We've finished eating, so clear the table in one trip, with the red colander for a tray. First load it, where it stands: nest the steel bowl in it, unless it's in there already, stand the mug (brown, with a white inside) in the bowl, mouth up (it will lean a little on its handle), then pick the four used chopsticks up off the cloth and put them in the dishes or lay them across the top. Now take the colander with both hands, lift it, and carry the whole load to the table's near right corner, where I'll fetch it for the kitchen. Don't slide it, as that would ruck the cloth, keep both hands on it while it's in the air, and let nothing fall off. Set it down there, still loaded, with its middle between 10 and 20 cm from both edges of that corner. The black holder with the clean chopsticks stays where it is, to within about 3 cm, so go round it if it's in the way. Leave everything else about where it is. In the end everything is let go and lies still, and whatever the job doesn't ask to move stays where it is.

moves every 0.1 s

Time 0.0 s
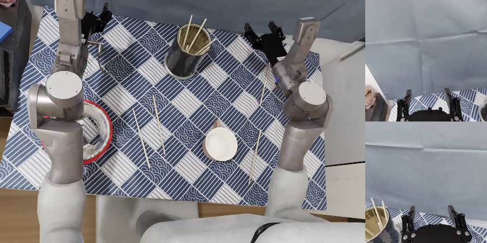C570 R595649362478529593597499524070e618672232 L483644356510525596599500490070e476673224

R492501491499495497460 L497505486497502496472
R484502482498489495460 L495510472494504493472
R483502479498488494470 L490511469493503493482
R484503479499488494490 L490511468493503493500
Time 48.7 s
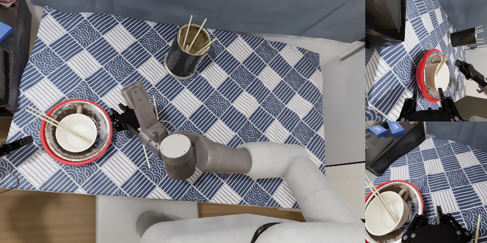C570 R503685305450565557580510559020e614656266 L449686279567553552558419508043e428617175

R532509508495513494500e501515483
R524509504495510496500
R523507505495510496500
R530509508494512494500
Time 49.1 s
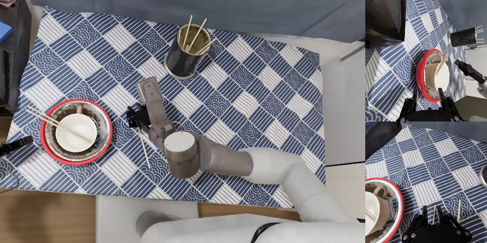C570 R515689308465573559590507544020e612661258 L449686279567553552558419508043e428617175

R525507507495510496500
R525509505495510496500e447549399
R526519496489513497500
R523518497490512498500
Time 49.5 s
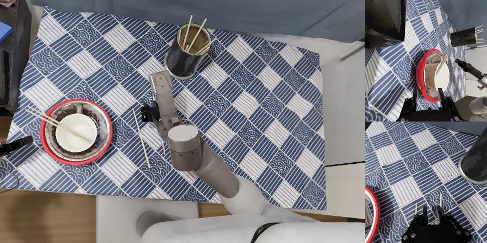C570 R526692311480578559595502530020e598673232 L449686279567553552558419508043e428617175

R512508500495507499500
R508509500497504499500
R507511501498503499500
R507512502499503499500
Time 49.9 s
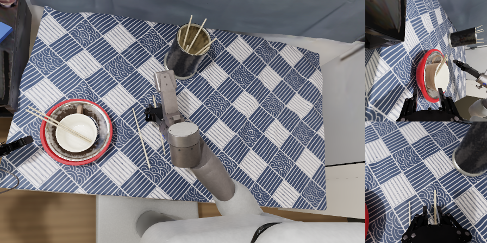C570 R529695311485581557597501525020e594673227 L449686279567553552558419508043e428617175

R506510502
R505508501499501499500
R504507501
R504506502499502499500e505500506
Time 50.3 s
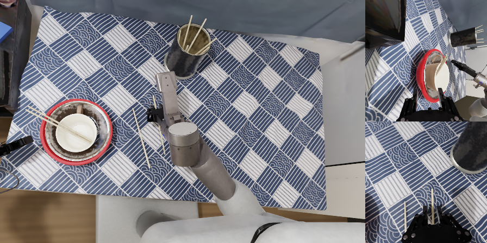C570 R531699312487582556597500522020e596674227 L449686279567553552558419508043e428617175

R504506502e506500507
R503504502500501499500
R502502501
hold
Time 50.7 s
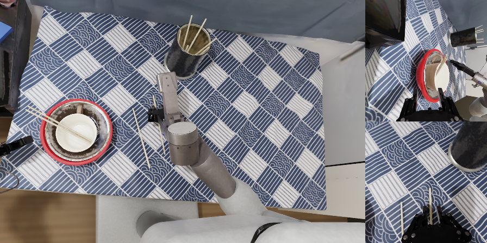C570 R533701312489582555598499521020e597673229 L449686279567553552558419508043e428617175

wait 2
R500502501
R500506501
R500508501
R500508501
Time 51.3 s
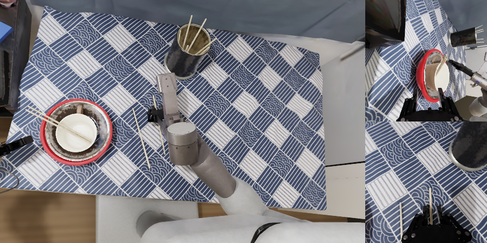C570 R533703312488582555598500521020e599674229 L449686279567553552558419508043e428617175

R500507501500499501500
R500507501
R501505501
R500504500
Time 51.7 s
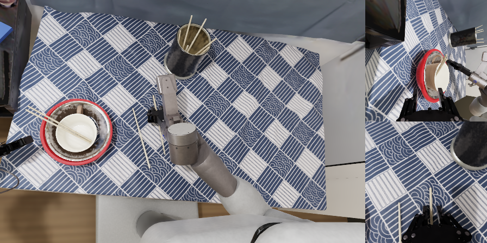C570 R533706313487582555598501522020e601674230 L449686279567553552558419508043e428617175

R500504500
R500504500e505499505
R500504500e505499505
R500503501
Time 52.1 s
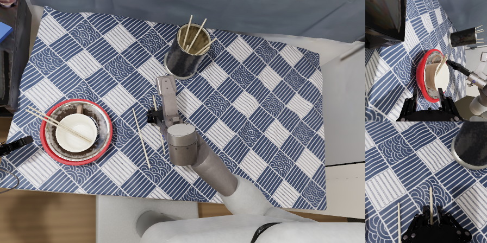C570 R532707313487582556598501522020e602674231 L449686279567553552558419508043e428617175

R500505500
R500500500
R500500500
hold
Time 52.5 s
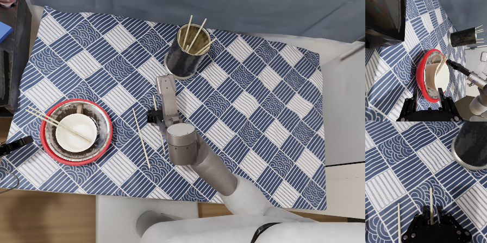C570 R532707313487582556598500522020e602673231 L449686279567553552558419508043e428617175

hold
R500502500500500500490
R500503500500500500490
R500504500500500500484
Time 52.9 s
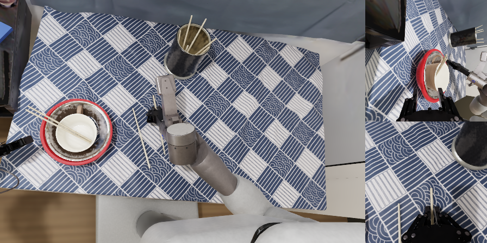C570 R532707313487582556598501522010e602673231 L449686279567553552558419508043e428617175

R500504500501500500490
R501502500
R501502499
R501495500
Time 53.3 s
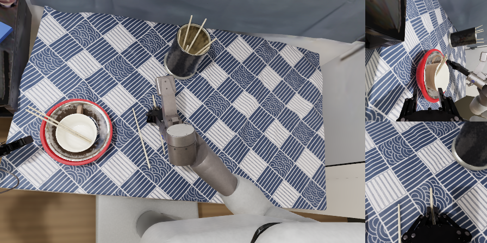C570 R532707313487582556598500522004e602673231 L449686279567553552558419508043e428617175

R500488501
R498476504
R497469507
R497478506
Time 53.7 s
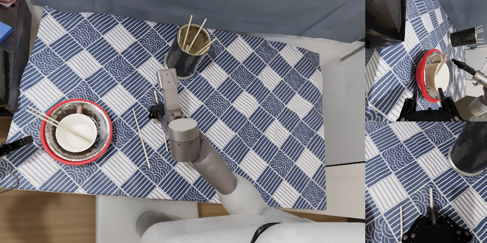C570 R532699315488582556598500522004e598673231 L449686279567553552558419508043e428617175

R498492502
hold
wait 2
R484486496502495503497
R468472492505490505497
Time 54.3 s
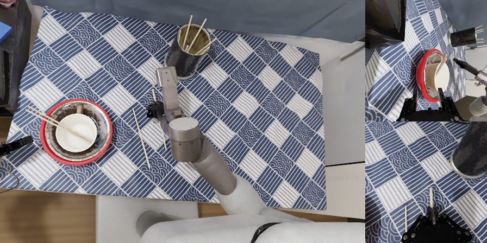C570 R528695314483580557597502526004e596673231 L449686279567553552558419508043e428617175

R459464490507488507497
R459464491507488507497
R460464491507488506497e499494522
R460463491507487506497e499492527
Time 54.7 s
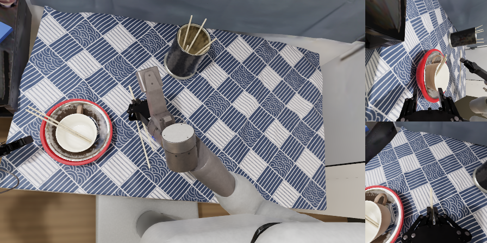C570 R514683310468574559591508540004e595672236 L449686279567553552558419508043e428617175

R462463493508487506497
R462464492507488506497
R460466491507488506497
R457467490507487506497e498483536
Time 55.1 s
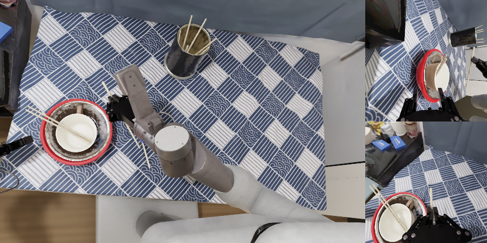C570 R498669307451565558582510557004e593668244 L449686279567553552558419508043e428617175

R461476492507488506497e506481540
R466482496509489505497
R477491497507492503497
R474494495507490505497
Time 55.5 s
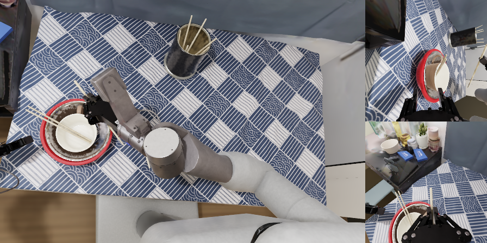C570 R482661303436553555569511571004e594662257 L449686279567553552558419508043e428617175

R468495494509487507497e511482527
R481499498507492503497e508484522
R481501499507493502497
R470501495508489505497
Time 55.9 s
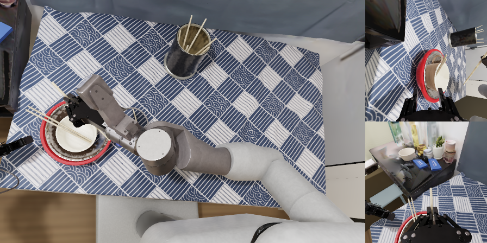C570 R471660301424543549558508581004e597657264 L449686279567553552558419508043e428617175

R478503496506491503497
R479504497507491504497
R470503494509488507497
R481507497506492503497
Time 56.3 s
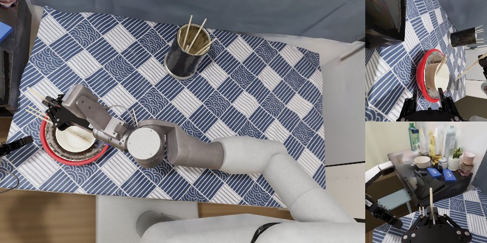C570 R461661299415532542545503589004e596653268 L449686279567553552558419508043e428617175

R488516497504495501497
R487522495504495503497
R492522496502496501497
R499520497
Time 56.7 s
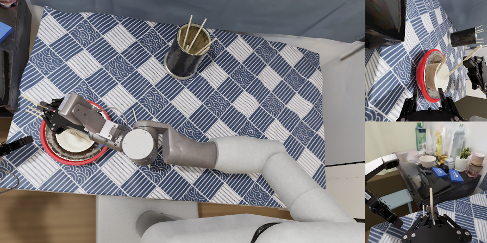C570 R457668298412528538540501592004e595653268 L449686279567553552558419508043e428617175

R502518498
R503521498
R503517499
R502513499
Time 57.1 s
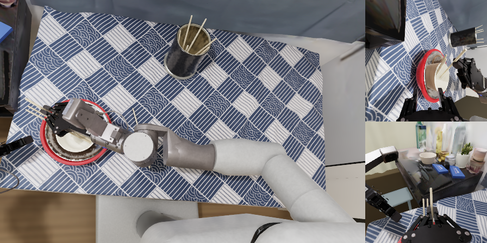C570 R458673297412528538540501592004e596654267 L449686279567553552558419508043e428617175

R501510499
R501509499
R500508499
R500509499
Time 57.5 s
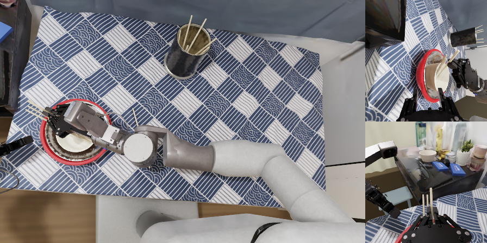C570 R458677297412528538540501592004e596655266 L449686279567553552558419508043e428617175

R500509499
R500507499
R500503499500500500514
R499501499500500500512
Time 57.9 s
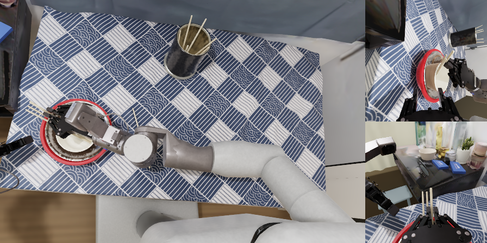C570 R458679298412529538540501592006e596655266 L449686279567553552558419508043e428617175

R499500499500500500509
hold
hold
hold
R508486496498500493500
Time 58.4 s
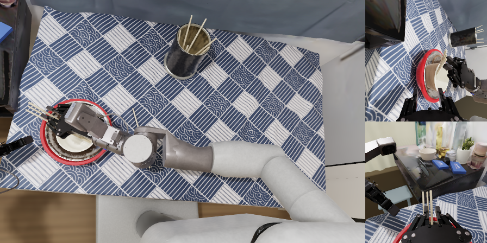C570 R459680297413532538540501592015e597655266 L449686279567553552558419508043e428617175

R516471493495500486500
R524472498495505490507
R531489503495511493507
R523505500495508495505
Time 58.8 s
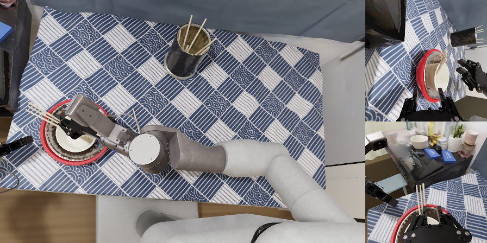C570 R469674296422547542548501588021e599655266 L449686279567553552558419508043e428617175

R521506499495507497500
R530513503494510494500
R527512502494509495500
R526511501494509496500
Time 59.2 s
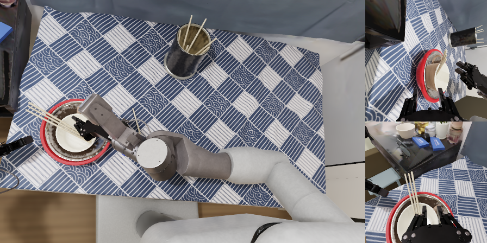C570 R479678297432555548559503581022e602659261 L449686279567553552558419508043e428617175

R531514502494511494500
R527512501495509495500
R526512500494509496500
R532514502493511495500
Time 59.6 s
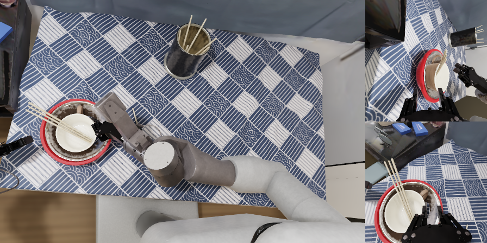C570 R491683298444564552570504571022e603664255 L449686279567553552558419508043e428617175

R527512501494510495500
R527512501495510495500
R530513501494511495500
R526512501494509495500
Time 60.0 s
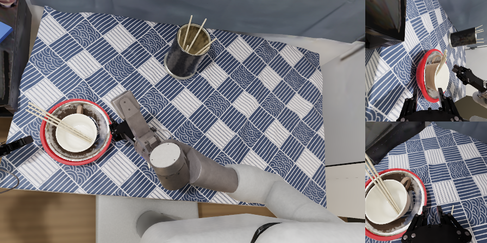C570 R503688298458572554581503559022e604668248 L449686279567553552558419508043e428617175

R526513501494509495500
R526512501495510495500
R524511500495509496500
R514507499496505498500e489510468
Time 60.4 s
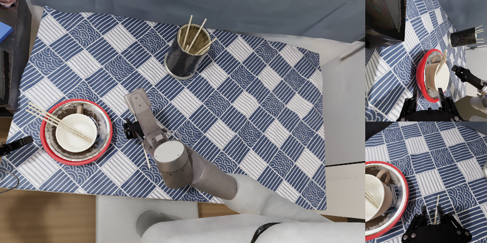C570 R513692299469578555587500549022e602671239 L449686279567553552558419508043e428617175

R508512496496503500500
R507512500498503499500
R507513501498503499500
R506511501e506499503
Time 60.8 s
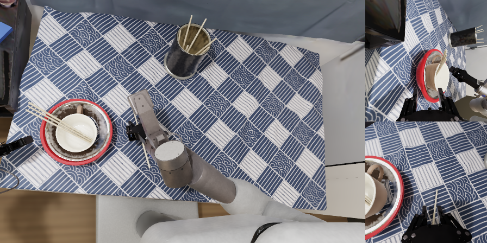C570 R515697299472580553589501546022e602672235 L449686279567553552558419508043e428617175

R505509501499501499500e507499505
R504508501
R504506502500501499500
R505507501
